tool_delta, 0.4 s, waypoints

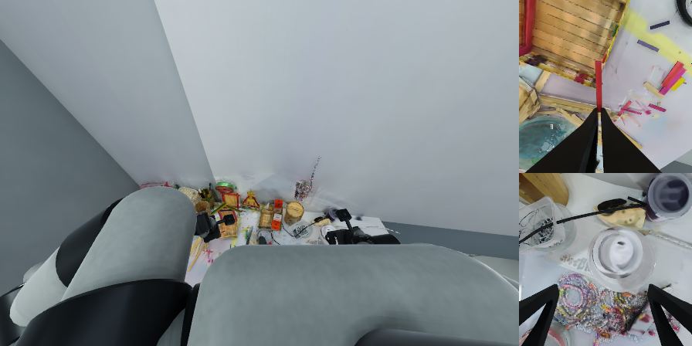R 336 644 239, -8 89 44, 98 0 18, 89. L -214 701 269, 0 100 7, 41 7 -91, 3. Base. Camera 789, 0 72 69, 100 0 0

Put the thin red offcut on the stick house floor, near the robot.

R500501499499499500500 L534485537505501542499 B499500500
